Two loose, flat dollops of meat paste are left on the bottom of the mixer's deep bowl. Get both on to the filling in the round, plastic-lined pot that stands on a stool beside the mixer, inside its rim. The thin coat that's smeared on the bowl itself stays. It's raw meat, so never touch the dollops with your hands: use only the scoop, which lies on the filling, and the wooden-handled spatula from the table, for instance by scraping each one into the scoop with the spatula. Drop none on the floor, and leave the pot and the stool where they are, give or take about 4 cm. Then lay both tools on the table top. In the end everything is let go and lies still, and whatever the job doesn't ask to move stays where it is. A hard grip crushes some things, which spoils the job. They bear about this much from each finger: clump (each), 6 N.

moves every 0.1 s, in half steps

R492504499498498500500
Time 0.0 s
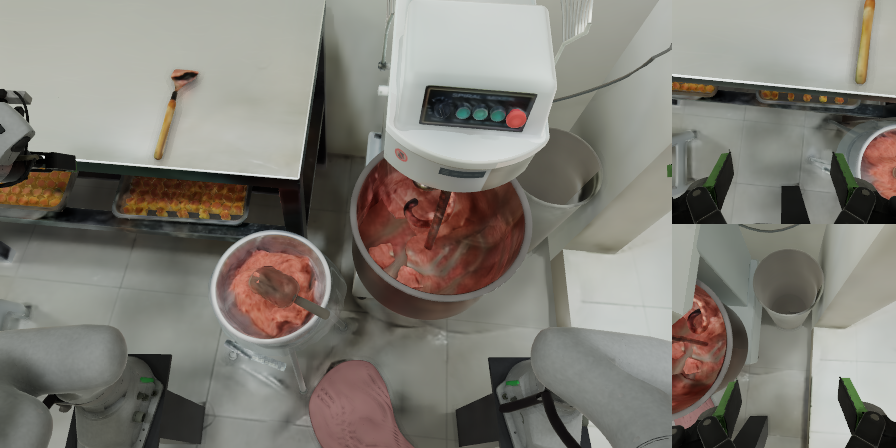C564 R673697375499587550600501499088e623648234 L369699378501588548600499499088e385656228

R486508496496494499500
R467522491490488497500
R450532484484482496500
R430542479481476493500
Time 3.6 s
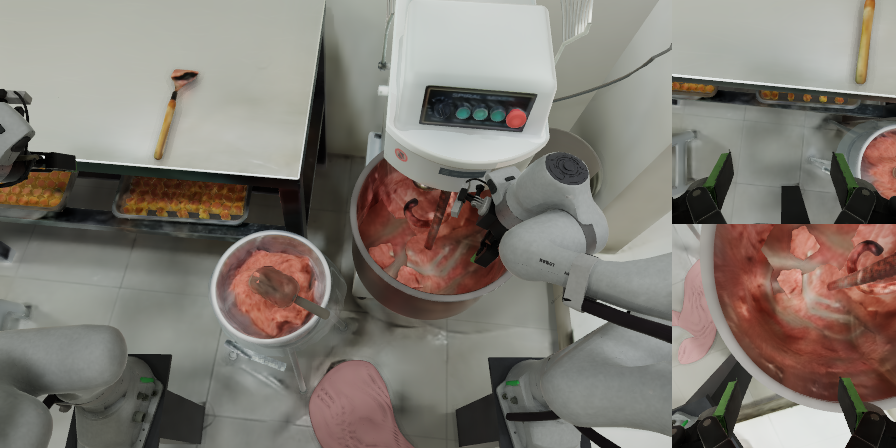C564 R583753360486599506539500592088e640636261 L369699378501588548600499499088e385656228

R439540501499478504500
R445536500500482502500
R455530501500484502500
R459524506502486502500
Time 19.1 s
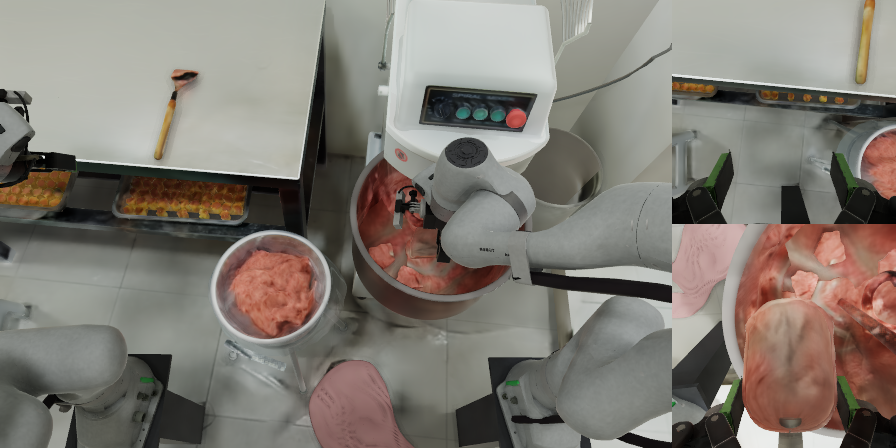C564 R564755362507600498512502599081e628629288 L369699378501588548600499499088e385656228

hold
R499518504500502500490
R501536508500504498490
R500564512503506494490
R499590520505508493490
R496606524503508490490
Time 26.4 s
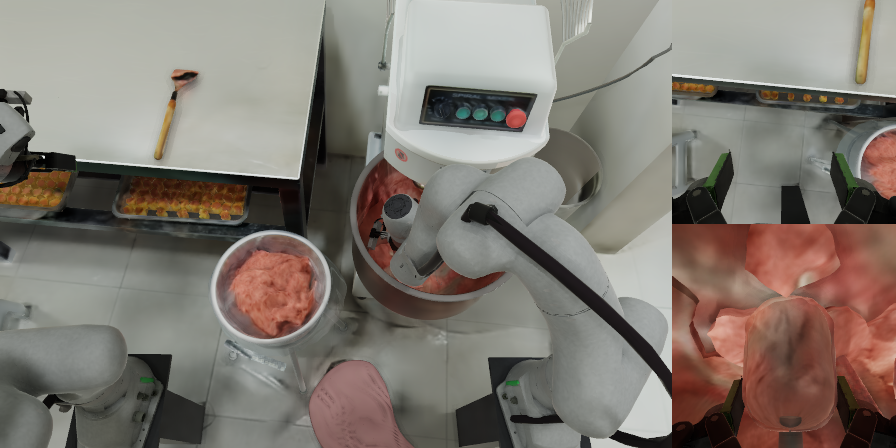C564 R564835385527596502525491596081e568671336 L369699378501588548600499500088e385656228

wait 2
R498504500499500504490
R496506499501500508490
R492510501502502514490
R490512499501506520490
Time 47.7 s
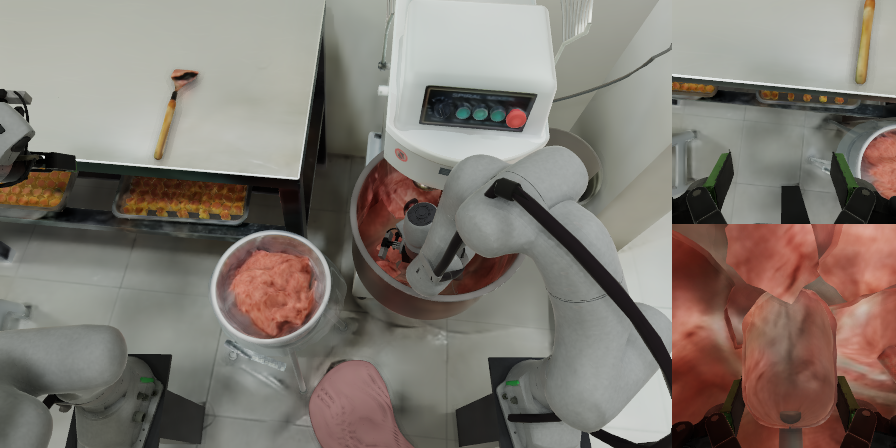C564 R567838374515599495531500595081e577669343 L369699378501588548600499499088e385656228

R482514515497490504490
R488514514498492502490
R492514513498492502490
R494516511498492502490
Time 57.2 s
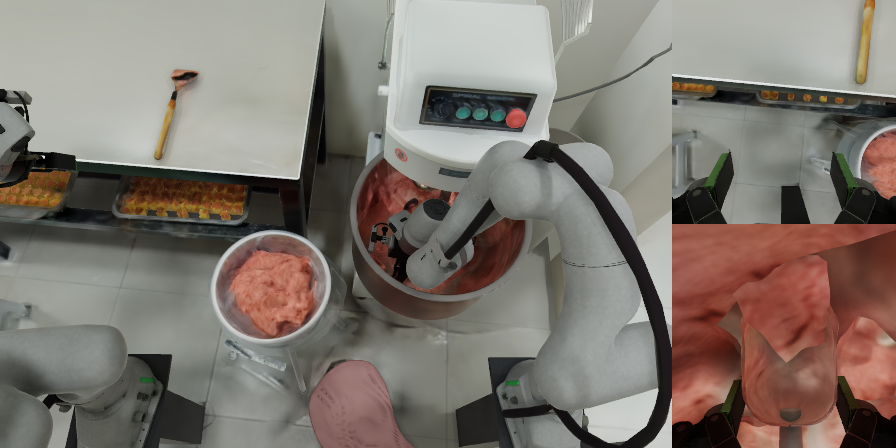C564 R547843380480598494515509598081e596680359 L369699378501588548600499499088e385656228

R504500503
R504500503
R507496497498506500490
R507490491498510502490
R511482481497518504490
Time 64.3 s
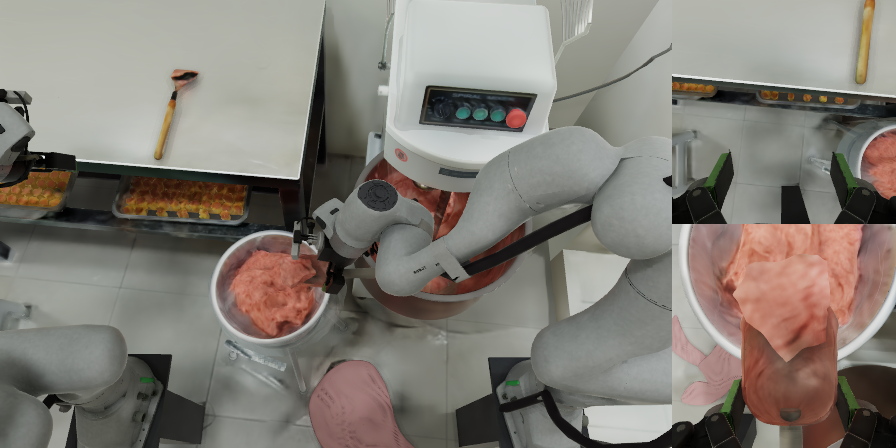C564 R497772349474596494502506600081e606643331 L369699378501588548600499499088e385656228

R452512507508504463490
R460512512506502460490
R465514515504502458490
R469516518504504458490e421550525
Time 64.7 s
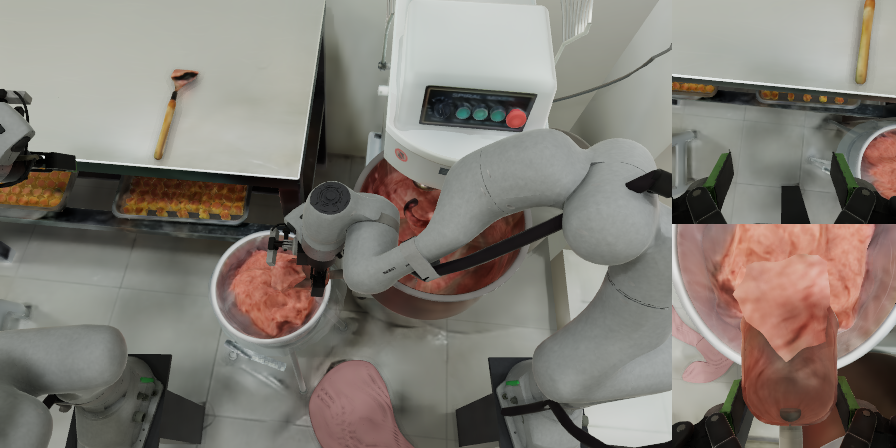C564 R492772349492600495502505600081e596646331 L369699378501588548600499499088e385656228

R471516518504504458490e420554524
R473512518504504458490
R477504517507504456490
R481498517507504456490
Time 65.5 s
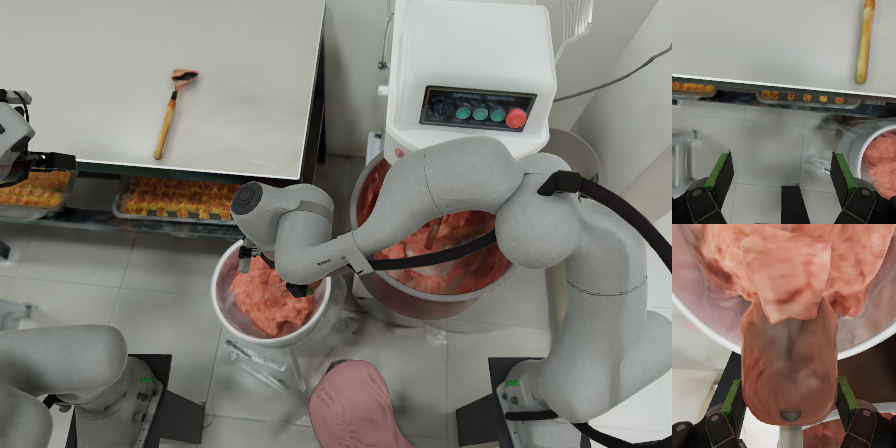C564 R490774348530595493503507600081e577660335 L369699378501588548600499499088e385656228

R526514514511504465490
R534512513512504472490
R540506514513504478490
R545498513513502480490
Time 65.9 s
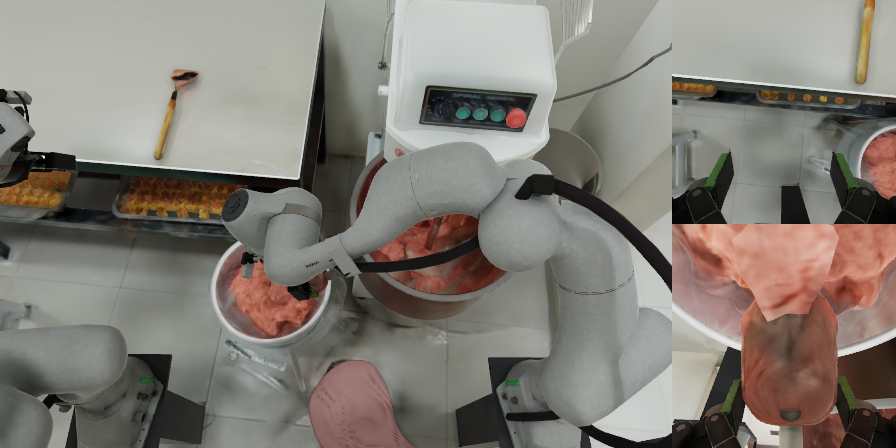C564 R494777348540591492504507600081e573664335 L369699378501588548600499499088e385656228

R545478513515502484490
R547464511514502488490
R545450511515502496490
R549436511516502504490e550424463
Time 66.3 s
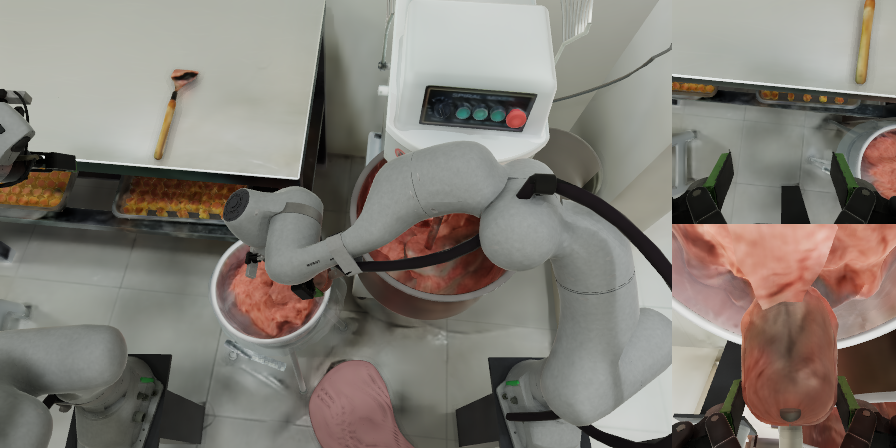C564 R496776348542590492505507600081e575662335 L369699378501588548600499499088e385656228

R549428509514502514490e572402452
R548426505513502524490
R550426501512500528490
R555430500511500532490
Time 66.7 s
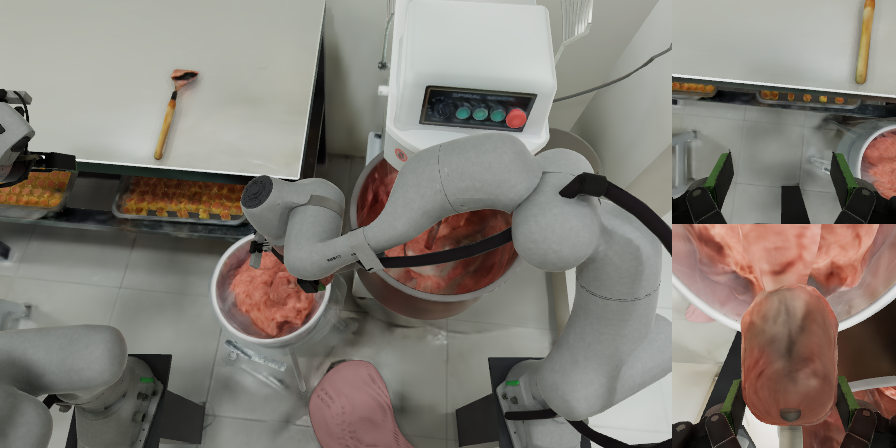C564 R497768349528596493505506600081e584652331 L369699378501588548600499499088e385656228

R557436500512500530490
R557440500510500530490
R555452500511500522490
R550462501510500516490
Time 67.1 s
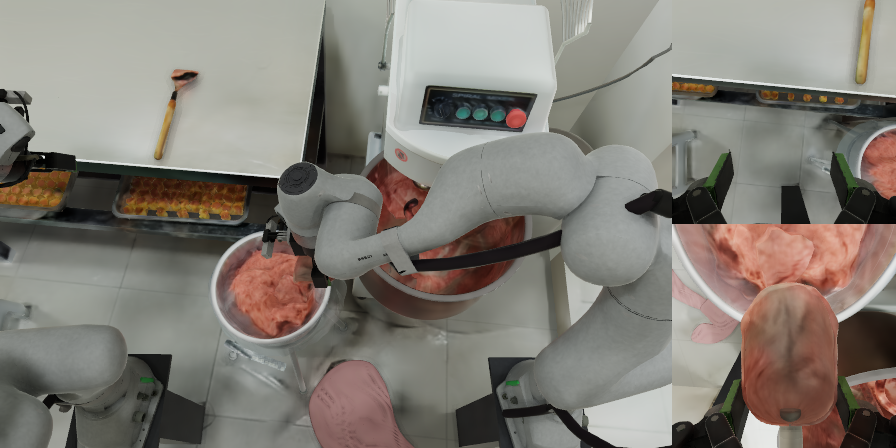C564 R499761349511599493504507600081e594642323 L369699378501588548600499499088e385656228

R542474500511500506490
R533482499510500501490
R525486498509500497490
R521486497507500497490
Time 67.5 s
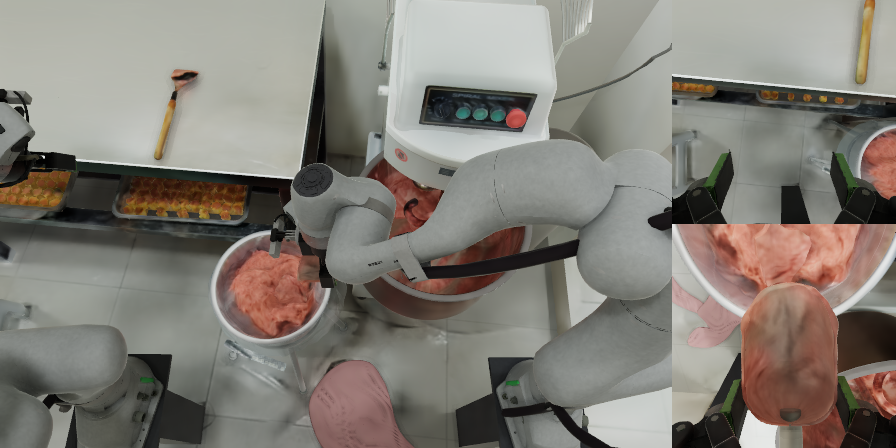C564 R502760349509600495504505600081e597639319 L369699378501588548600499499088e385656228

R518486499505500497490
R518486501507502497490
R518486503507502497490
R516486502
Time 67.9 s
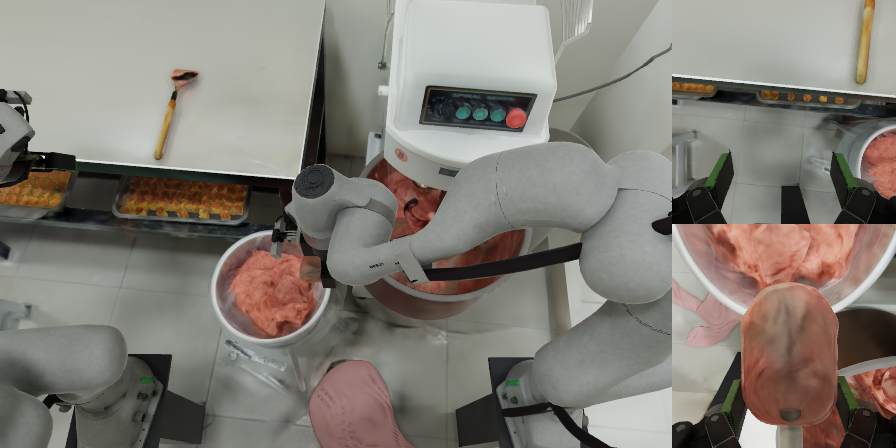C564 R503759349509600496504504600081e597638317 L369699378501588548600499499088e385656228

R512490502
R506494501
hold
hold
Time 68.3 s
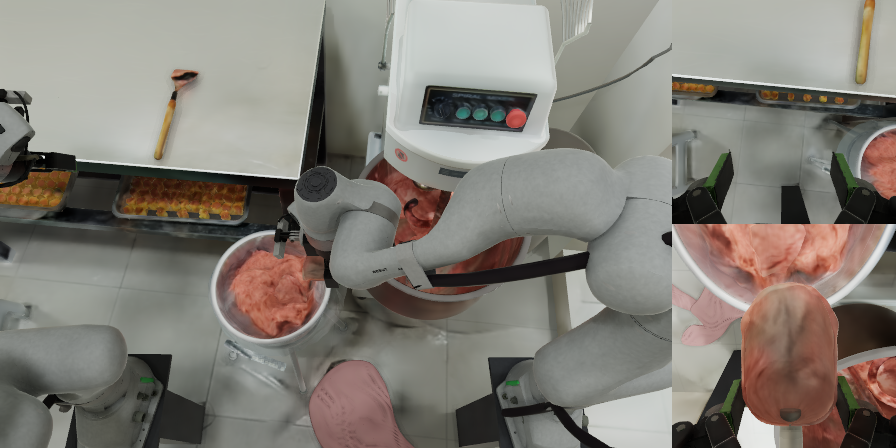C564 R505758349510599499505501600081e598636314 L369699378501588548600499499088e385656228

R496504499
R496504499
R496504499
R494504497
R494504497
R494504497
R494504497
R506508503e499502506
R534516513499500494490e501496492
R576524532504502488490e504488472
R626528551507502483490e512480447
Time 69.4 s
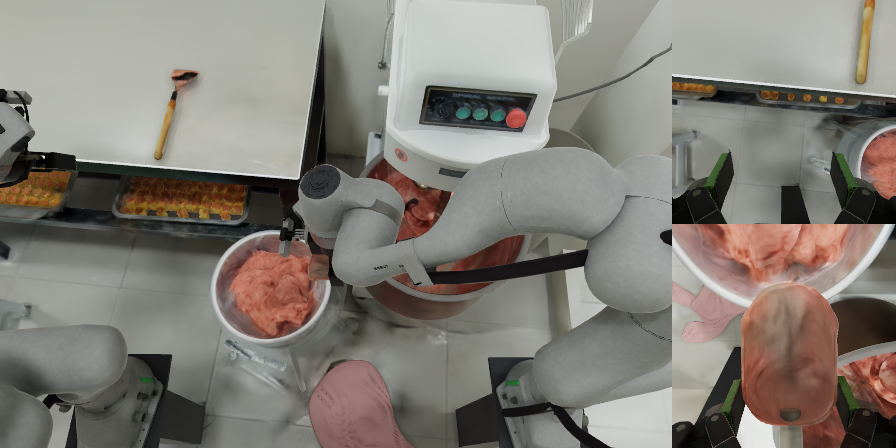C564 R510761351513599497506502600081e598636314 L369699378501588548600499499088e385656228

R670520566511506479490e523468416
R700498568515508482490e540460385
R713472560518512489490e559454359
R710450544517512496490e579454348
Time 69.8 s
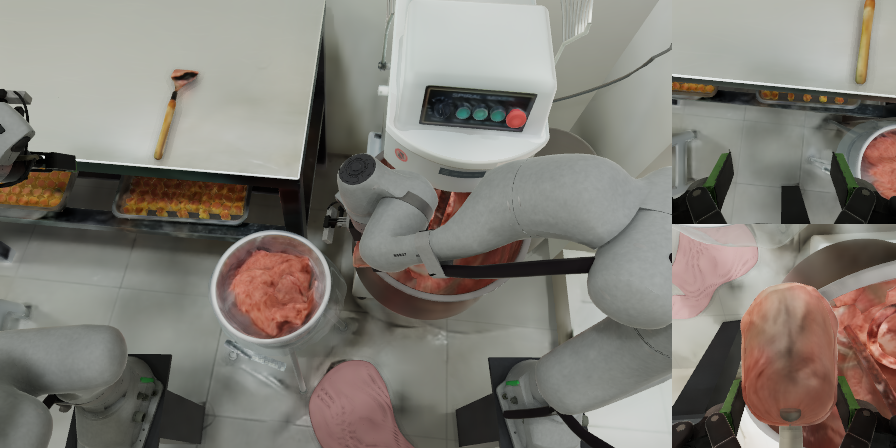C564 R537766362523597496512501599081e602634307 L369699378501588548600499499088e385656228

R695442521516514504490e594460346
R670446499510512512490e602470358
R636458480508510517490e604480376
R599470470505506519490e594490399
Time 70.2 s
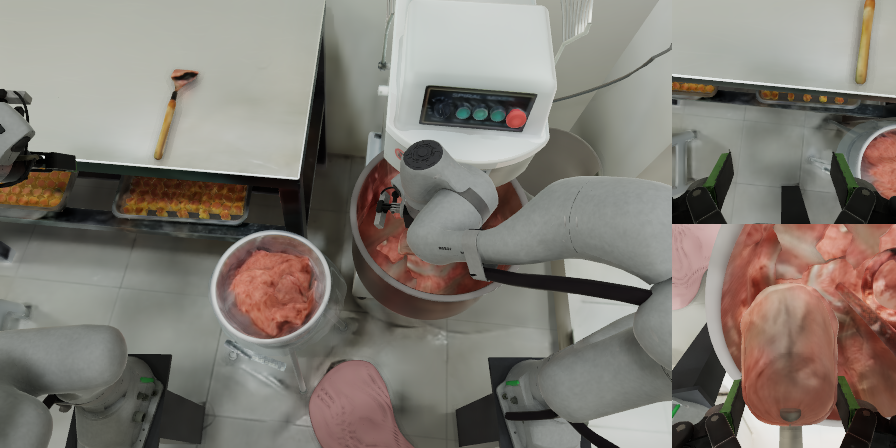C564 R562760365521598496520499598081e612629291 L369699378501588548600499499088e385656228

R561480471504504517490e574496424
R528486476504500513490e550498449
R506488485504498511490
R497490491505496509490
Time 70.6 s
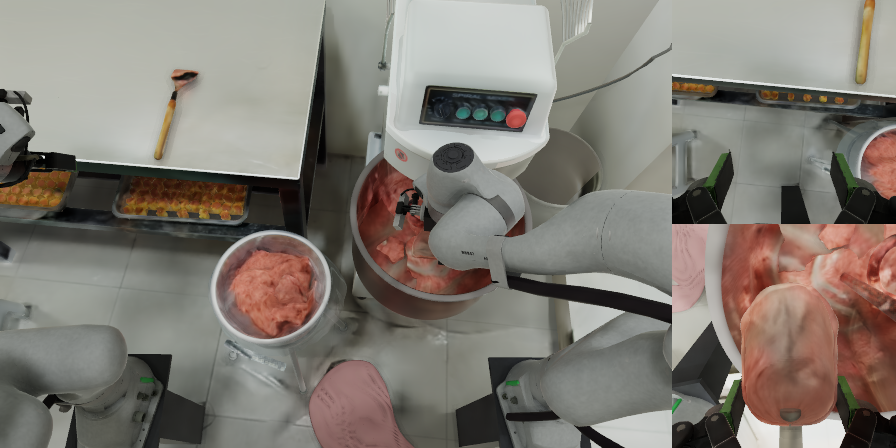C564 R568759362517598496522500598081e618629285 L369699378501588548600499499088e385656228

R495490495505496507490
R496490497505498507490
R498490498503498507490
R500490498503498505490
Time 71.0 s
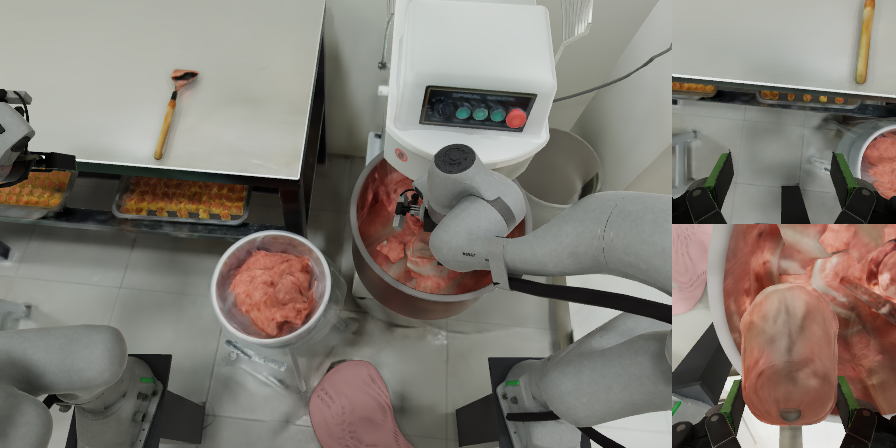C564 R568759362516599497521500598081e619629285 L369699378501588548600499499088e385656228

R503490496
R500492498
R500496498
hold
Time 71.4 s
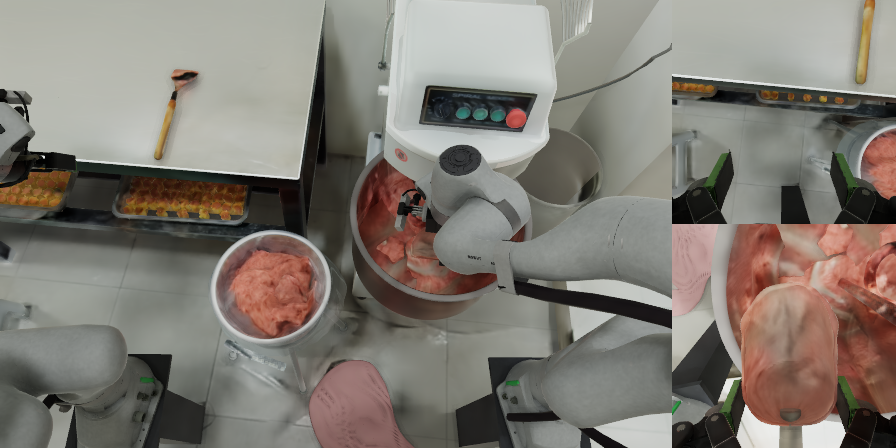C564 R568758361514599498521499598081e621629282 L369699378501588548600499499088e385656228

hold
R499504504
R499504504
R499504504
R499504504
R499504504
R499504504
R499504504
R501518504500502500490
R501532506502504498490
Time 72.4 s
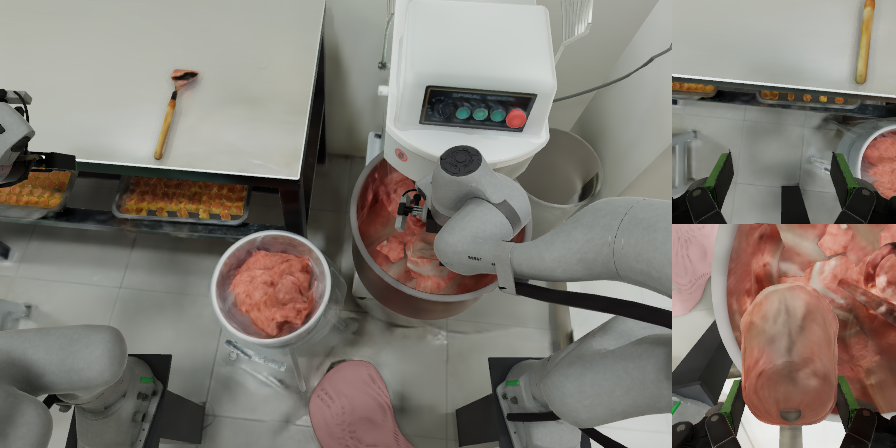C564 R568758361514599499521499598081e621629283 L369699378501588548600499499088e385656228

R505562509506508499490
R509586509509514497490
R513592510509516495490
R516598513509516491490
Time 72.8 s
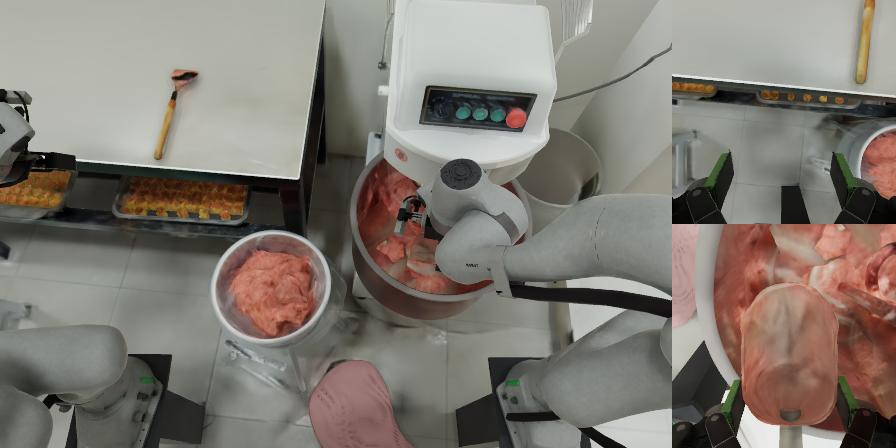C564 R568768362512599501525496597081e617629288 L369699378501588548600499499088e385656228

R514600514509516491490
R510598514511516492490
R508602513511516494490
R508606511511516494490
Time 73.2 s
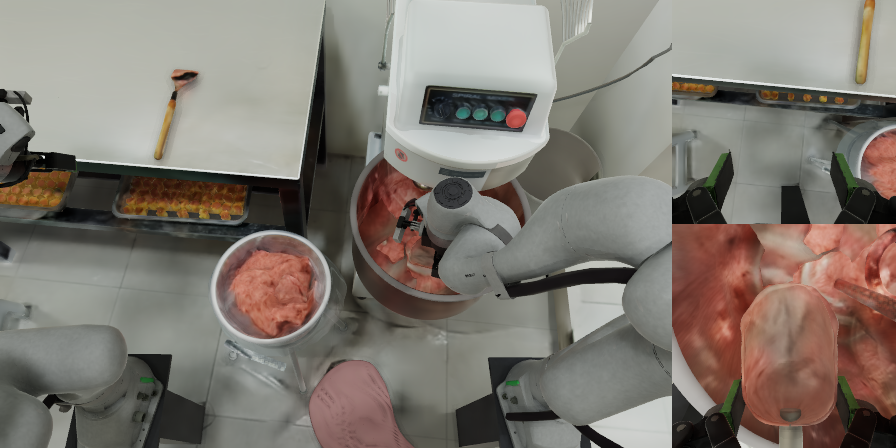C564 R570781364515599505532490594081e610630300 L369699378501588548600499499088e385656228

R506602511511516494490
R506604517511518494490
R504602527511518492490
R503596535509518491490
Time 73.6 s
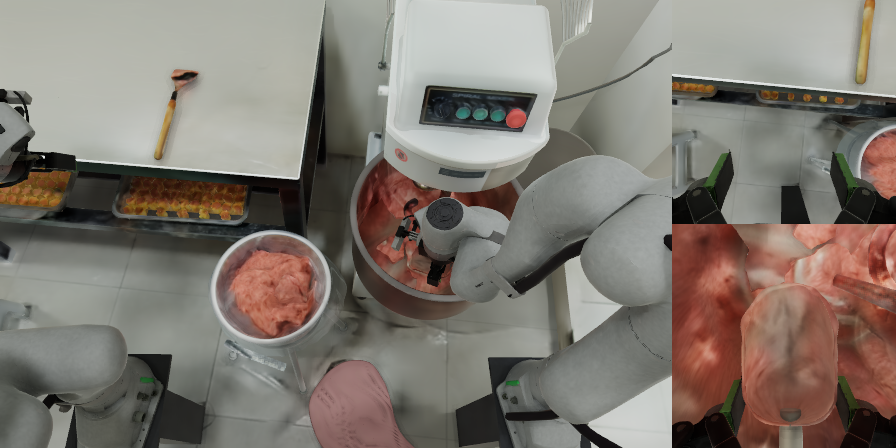C564 R572795365519598509539484591081e603635313 L369699378501588548600499499088e385656228

R500600542510518489490
R497602544512516488490
R495598544512516488490
R495602544514516488490
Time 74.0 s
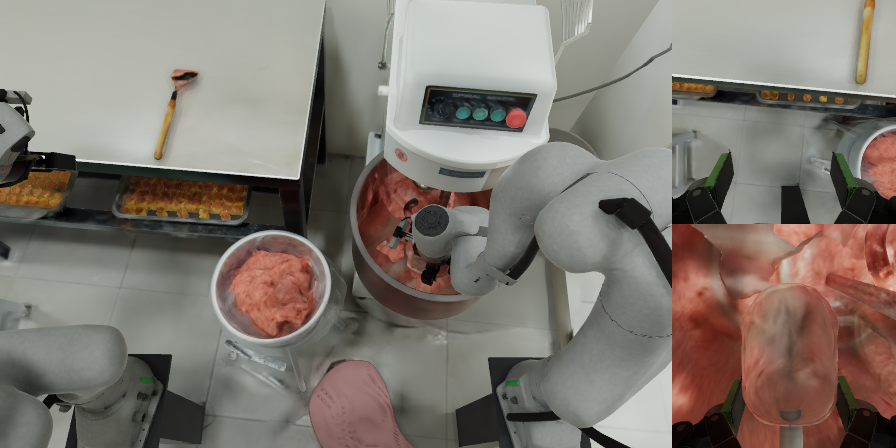C564 R573807370524596511545478586081e594643326 L369699378501588548600499499088e385656228

R497604544514516488490
R498592540514512490490
R500588538512510490490
R501580535511508492490
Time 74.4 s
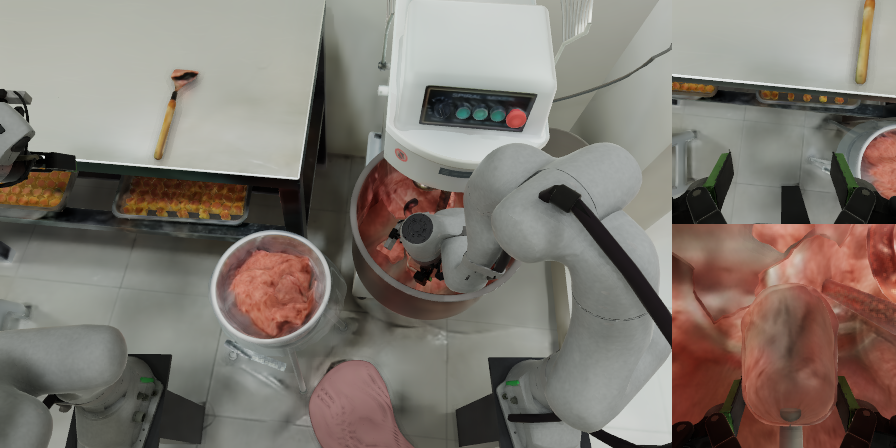C564 R574820374530594514550472582081e585654334 L369699378501588548600499499088e385656228

R501568533511508494490
R502560527509506495490
R503550523509504497490
R503542521509504497490
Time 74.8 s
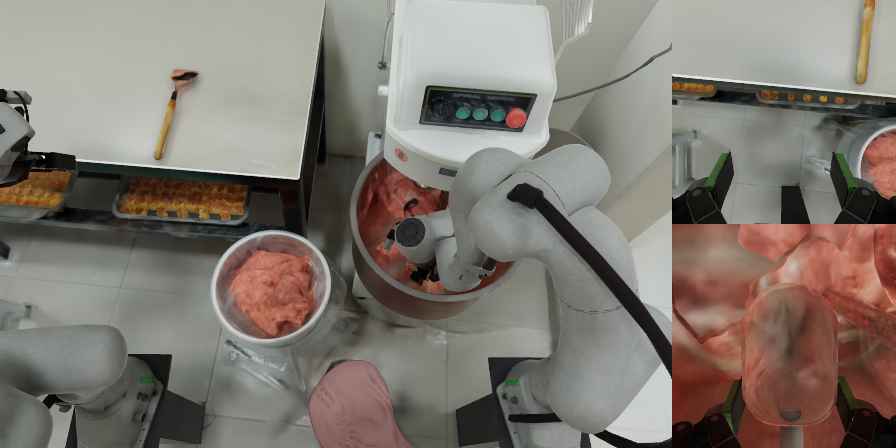C564 R574827377533593515552469580081e579661337 L369699378501588548600499499088e385656228

R504534517509502497490
R502530514507502497490
R500524512507502497490
R500522510506502499490
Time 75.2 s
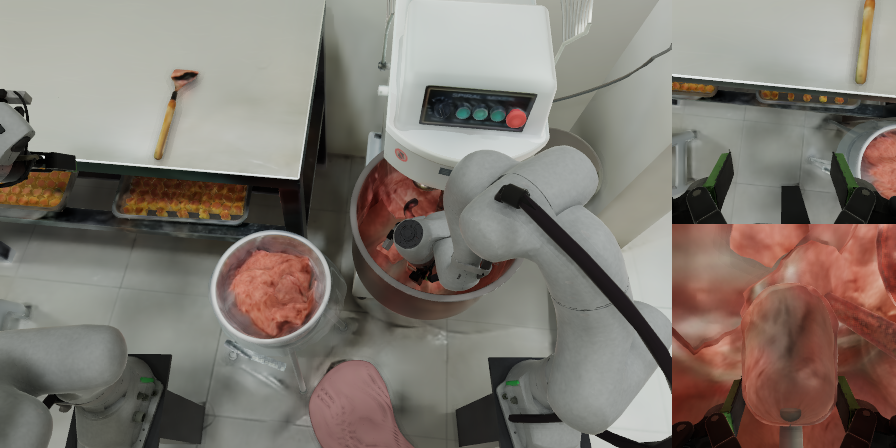C564 R575831379533593515552468579081e577664339 L369699378501588548600499499088e385656228

R500522510506502499490
R502524510507502497490
R501520508507500497490
R501516506
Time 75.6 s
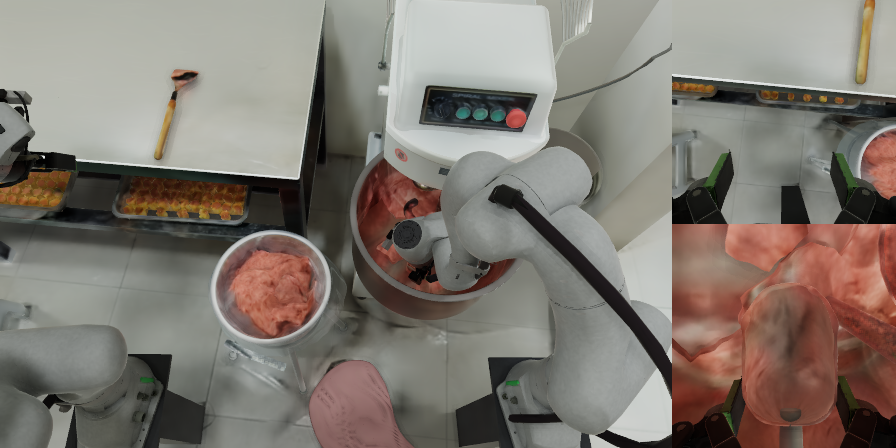C564 R575833380534593516553467578081e576666340 L369699378501588548600499499088e385656228

R501512506
R501508504
R501506504
R501506504
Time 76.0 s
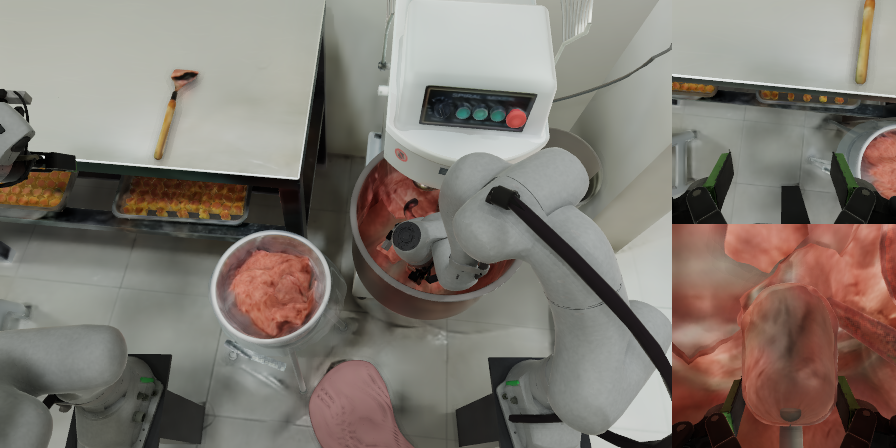C564 R575833380534592517552466578081e575667340 L369699378501588548600499499088e385656228

R499506504
R500506502
hold
hold
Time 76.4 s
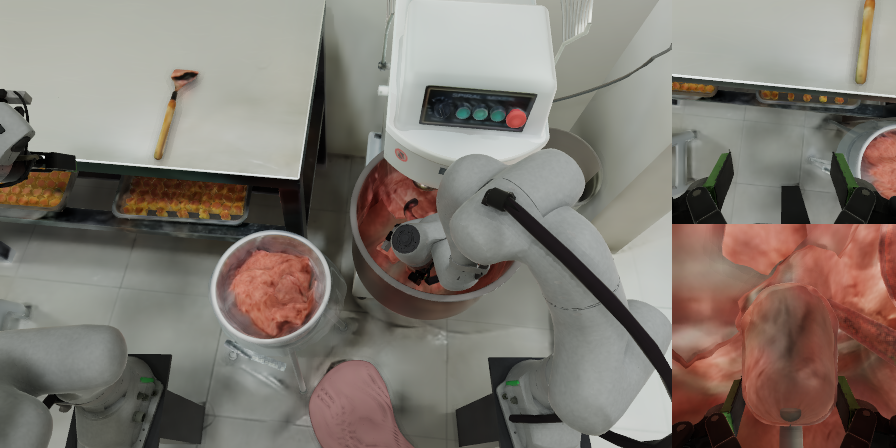C564 R575834380535592518552465578081e574668340 L369699378501588548600499499088e385656228

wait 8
R500502500
R500506500
R500514500500500502490
R500522500
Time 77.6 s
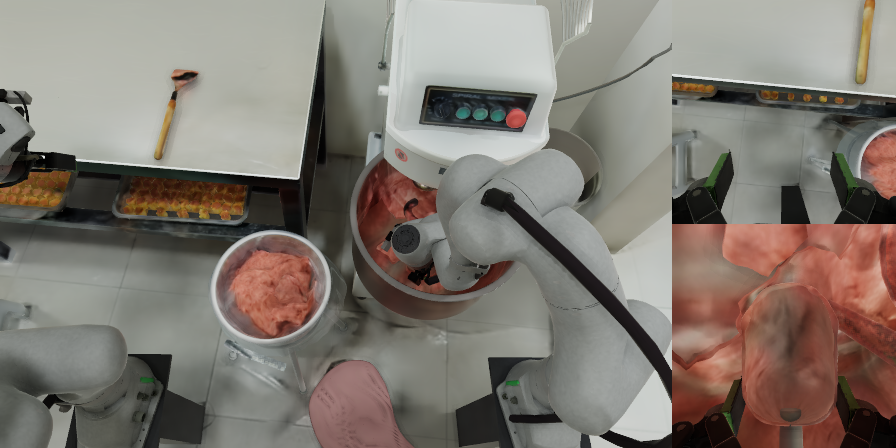C564 R575835380534592518553465578081e574669340 L369699378501588548600499499088e385656228

R498528502500500502490
R495530503500498502490
R483524506495494503490
R473518506489490504490
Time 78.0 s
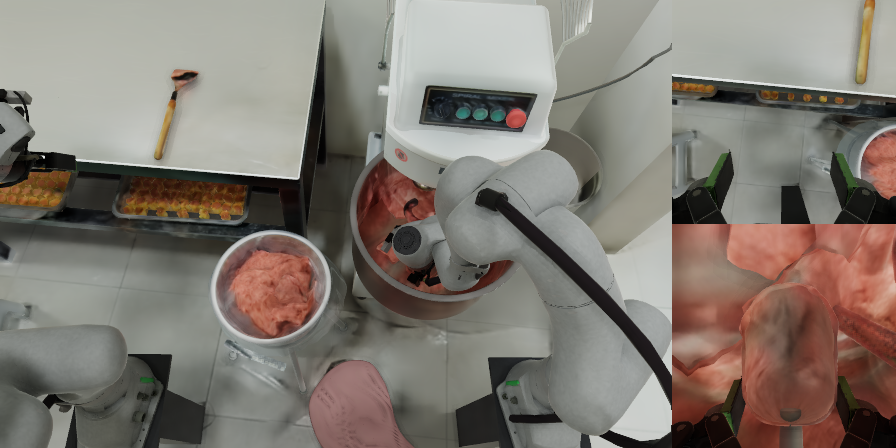C564 R574838380533593518552466578081e573671341 L369699378501588548600499499088e385656228

R465510507485486506490
R461506504481484507490
R463504503476486509490
R466502499476486509490
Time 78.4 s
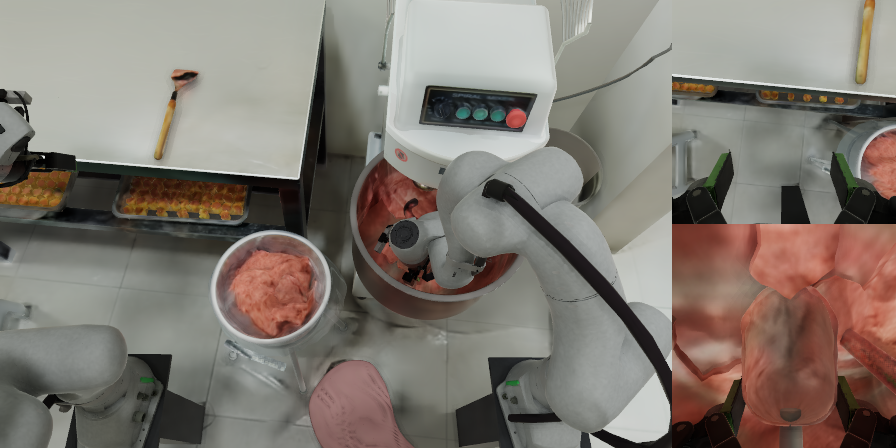C564 R568839381527595514547474584081e577672344 L369699378501588548600499499088e385656228

R466504495478488513490
R465506491480490515490
R462508484479492519490
R458510482478492523490
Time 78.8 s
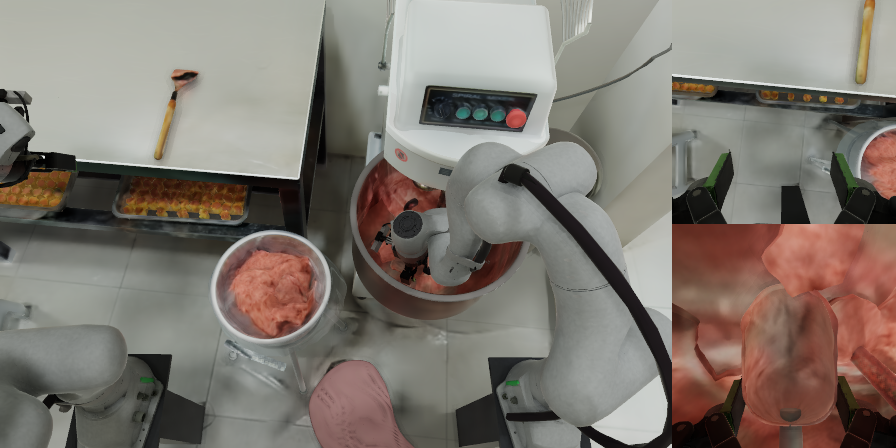C564 R564839380520598508543484589081e583672349 L369699378501588548600499499088e385656228

R464506481481496519490
R476502482483500516490
R490484484491510509490
R498468486495518503490
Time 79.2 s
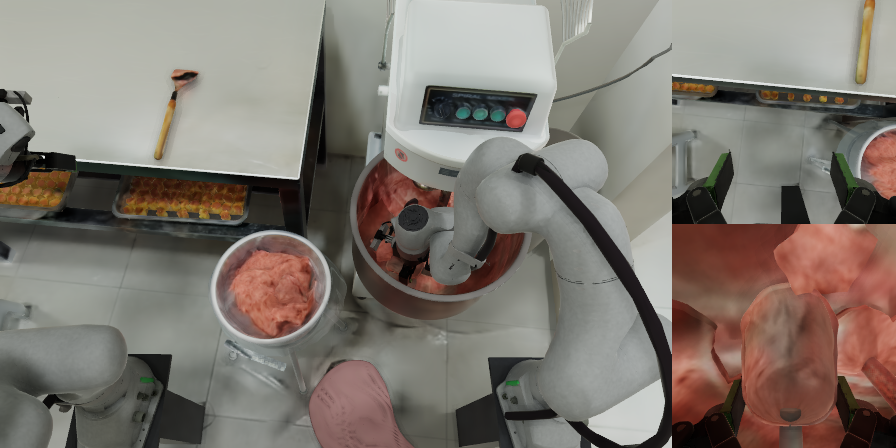C564 R562839380514599503545491589081e588672351 L369699378501588548600499499088e385656228

R502452486500526498490
R504436484503532494490
R505436491505540491490
R507442495508544485490
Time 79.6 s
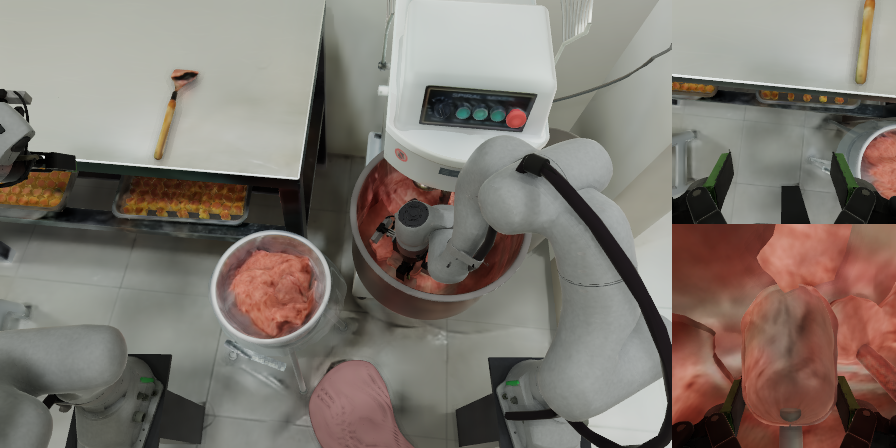C564 R562836381515599504557488581081e588669350 L369699378501588548600499499088e385656228

R508454499509548483490
R508466501509550483490
R509474505509552483490
R506480513511552483490
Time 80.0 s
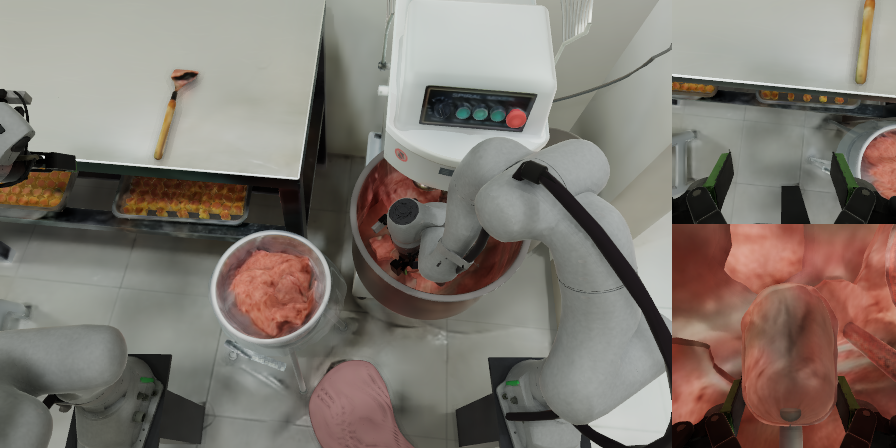C564 R562833382522597504574480565081e585667346 L369699378501588548600499499088e385656228

R499488522511552483490
R492494525510550485490
R491498517506538489490
R490506513503534490490
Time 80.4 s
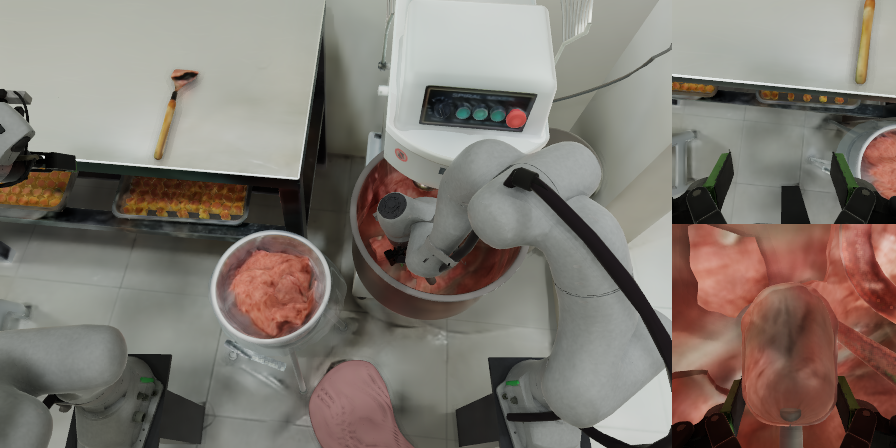C564 R561831387528596505584472546081e581667344 L369699378501588548600499499088e385656228

R493512509503530490490
R493516509501528490490
R493518509501528492490
R491514503499520494490
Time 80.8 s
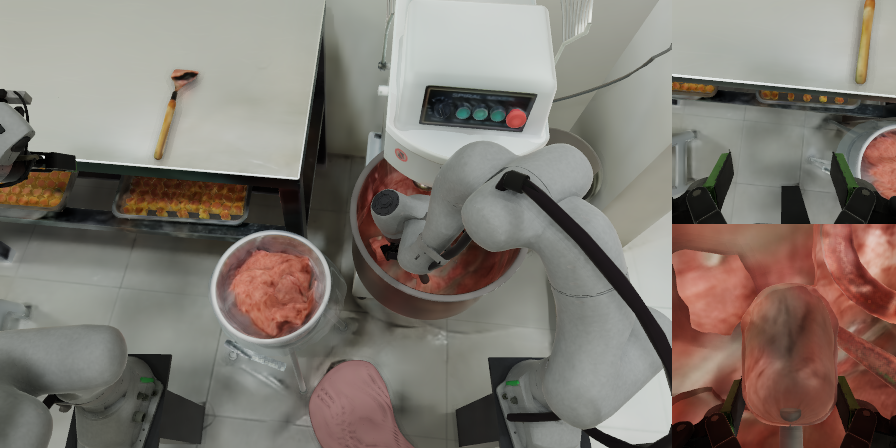C564 R560832389532595505588469535081e579669345 L369699378501588548600499499088e385656228

R491514503499520494490
R493512503499522492490
R494510501499522492490
R494510499499516494490
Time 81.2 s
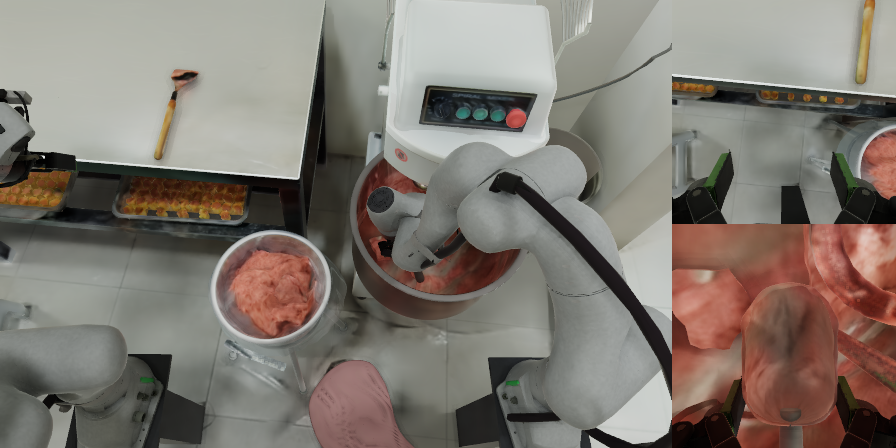C564 R560833391534594504590467527081e578671345 L369699378501588548600499499088e385656228

R495508493497512495490
R498506490496508497490
R498504488494506497490
R498504488494506497490
